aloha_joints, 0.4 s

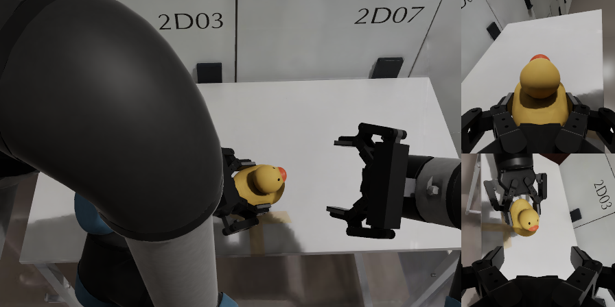R joints -204 -98 155 -172 -47 -105, 414 -104 197, 56 49 -67, 81 -15 57, 85. L joints -211 -48 137 -230 -114 38, 469 3 85, 40 -71 -58, -92 -28 -28, 64. Camera 61 59 769, 57 -2 -82, -4 -100 0
[-3.687, -0.830, 2.391, -4.021, -1.982, 0.666, 0.75, -3.559, -1.710, 2.711, -3.005, -0.825, -1.839, 1.00]

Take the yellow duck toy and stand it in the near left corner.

[-3.724, -0.611, 2.377, -4.423, -1.970, -0.336, 0.28, -3.654, -1.845, 2.692, -2.772, -0.787, -1.958, 1.00]
